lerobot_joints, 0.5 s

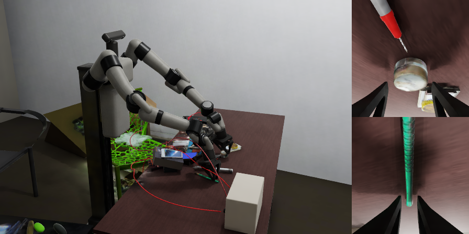R joints -45 17 -36 -48 -92 -42 -43, 601 -210 21, 33 -14 -94, 34 94 -2, 19. L joints -53 -1 -59 -43 -53 1 -69, 584 62 33, 19 24 -95, -78 63 0, 52. Camera 930 -1583 823, -33 88 -34, 94 35 0
{"right_j1.pos": -45.3, "right_j2.pos": 16.9, "right_j3.pos": -35.8, "right_j4.pos": -48.2, "right_j5.pos": -91.6, "right_j6.pos": -42.5, "right_j7.pos": -43.4, "right_grip.pos": 21, "left_j1.pos": -52.6, "left_j2.pos": -0.9, "left_j3.pos": -59.1, "left_j4.pos": -43.3, "left_j5.pos": -53.1, "left_j6.pos": 1.1, "left_j7.pos": -69.0, "left_grip.pos": 57}

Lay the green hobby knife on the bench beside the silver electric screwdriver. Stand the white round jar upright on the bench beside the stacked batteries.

{"right_j1.pos": -45.1, "right_j2.pos": 17.0, "right_j3.pos": -36.1, "right_j4.pos": -48.7, "right_j5.pos": -91.1, "right_j6.pos": -42.5, "right_j7.pos": -42.7, "right_grip.pos": 23, "left_j1.pos": -52.4, "left_j2.pos": -1.1, "left_j3.pos": -58.8, "left_j4.pos": -42.7, "left_j5.pos": -53.7, "left_j6.pos": 0.8, "left_j7.pos": -68.7, "left_grip.pos": 59}
